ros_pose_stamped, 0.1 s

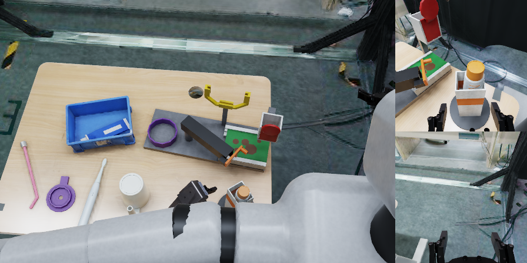R 574 -225 144, 81 14 -57, 15 -99 -2, 70. L 206 198 135, 53 -73 -43, -81 -58 -1, 69. Camera -147 225 1115, 49 4 -87, 8 -100 0
right_pose: {position: {x: 0.5744, y: -0.2245, z: 0.1444}, orientation: {x: -0.883, y: -0.063, z: -0.464, w: 0.045}}
right_gripper: {position: 0.0702}
left_pose: {position: {x: 0.2057, y: 0.1977, z: 0.1349}, orientation: {x: 0.752, y: -0.389, z: 0.476, w: 0.239}}
left_gripper: {position: 0.0694}

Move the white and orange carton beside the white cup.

left_pose: {position: {x: 0.2023, y: 0.1964, z: 0.1331}, orientation: {x: 0.753, y: -0.389, z: 0.472, w: 0.241}}
left_gripper: {position: 0.0701}
